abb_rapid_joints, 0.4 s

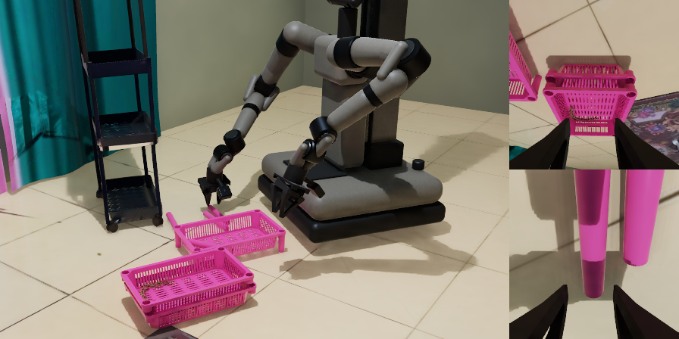R joints -20 41 -58 -96 -48 41 -65, 379 -201 41, 2 -17 -98, 99 11 0, 37. L joints -18 101 -49 -135 -82 -13 -31, 343 312 214, 44 6 -89, -13 99 0, 37. Camera 938 1688 881, -33 -88 -34, -93 36 0
T_ROB_R: MoveAbsJ [-20.3,40.6,-58.5,-96.4,-48.2,41.3,-64.9], vmax, fine, tool0;
T_ROB_R: g_MoveTo 37.3;
T_ROB_L: MoveAbsJ [-18.4,100.6,-48.7,-134.7,-82.1,-13.2,-31.4], vmax, fine, tool0;
T_ROB_L: g_MoveTo 36.6;

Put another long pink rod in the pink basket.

T_ROB_R: MoveAbsJ [-19.1,38.8,-58.1,-93.2,-49.0,40.7,-63.6], vmax, fine, tool0;
T_ROB_R: g_MoveTo 39.2;
T_ROB_L: g_MoveTo 37.6;
